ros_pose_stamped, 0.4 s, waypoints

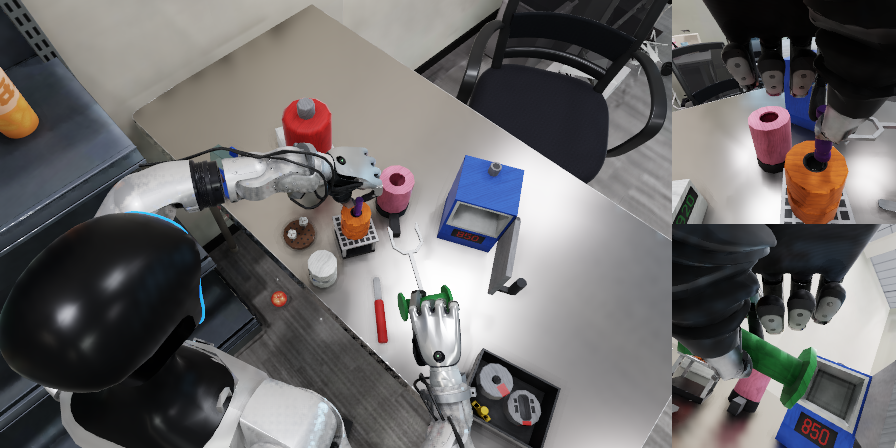R 235 -265 94, 65 34 -68, -61 -32 -73, 20, tips 13 -88 135, 13 -122 134, 15 -88 86, 26 -92 78, 38 -100 70. L 355 -121 156, -20 -16 -97, 67 -74 -2, 10, tips 8 91 128, 7 117 126, 11 95 81, 26 99 78, 41 102 69. Camera 1 -184 781, 43 13 -89, 28 -96 0
right_pose: {position: {x: 0.2351, y: -0.2647, z: 0.0940}, orientation: {x: -0.784, y: 0.476, z: -0.207, w: 0.340}}
right_gripper: {position: 0.0196}
right_thumb: {thumb_x: 0.0134, thumb_y: -0.0879, thumb_z: 0.1353}
right_index: {index_x: 0.0126, index_y: -0.1217, index_z: 0.1344}
right_middle: {middle_x: 0.0149, middle_y: -0.0878, middle_z: 0.0856}
right_ring: {ring_x: 0.0263, ring_y: -0.0924, ring_z: 0.0779}
right_little: {little_x: 0.0380, little_y: -0.1001, little_z: 0.0698}
left_pose: {position: {x: 0.3547, y: -0.1210, z: 0.1565}, orientation: {x: 0.925, y: 0.358, z: -0.122, w: 0.037}}
left_gripper: {position: 0.0104}
left_thumb: {thumb_x: 0.0081, thumb_y: 0.0912, thumb_z: 0.1275}
left_index: {index_x: 0.0072, index_y: 0.1175, index_z: 0.1265}
left_middle: {middle_x: 0.0111, middle_y: 0.0950, middle_z: 0.0811}
left_ring: {ring_x: 0.0261, ring_y: 0.0991, ring_z: 0.0777}
left_little: {little_x: 0.0405, little_y: 0.1024, little_z: 0.0686}

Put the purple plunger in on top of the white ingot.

right_pose: {position: {x: 0.2351, y: -0.2649, z: 0.0934}, orientation: {x: -0.784, y: 0.477, z: -0.206, w: 0.341}}
right_gripper: {position: 0.0000}
right_thumb: {thumb_x: 0.0129, thumb_y: -0.0864, thumb_z: 0.1359}
right_index: {index_x: 0.0128, index_y: -0.1211, index_z: 0.1342}
right_little: {little_x: 0.0380, little_y: -0.1001, little_z: 0.0697}
left_pose: {position: {x: 0.3571, y: -0.1204, z: 0.1571}, orientation: {x: 0.925, y: 0.359, z: -0.119, w: 0.042}}
left_gripper: {position: 0.0000}
left_thumb: {thumb_x: 0.0080, thumb_y: 0.0909, thumb_z: 0.1276}
